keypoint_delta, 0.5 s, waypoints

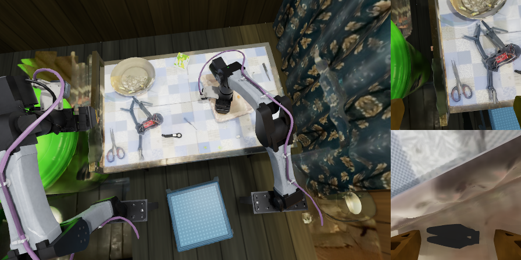R 111 862 405, -1 100 0, 15 1 99, 61. L -362 562 227, -3 88 48, 100 2 4, 93. Camera 876, -1 95 31, 100 1 0

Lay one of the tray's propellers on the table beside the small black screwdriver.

R500508499504500509501500489
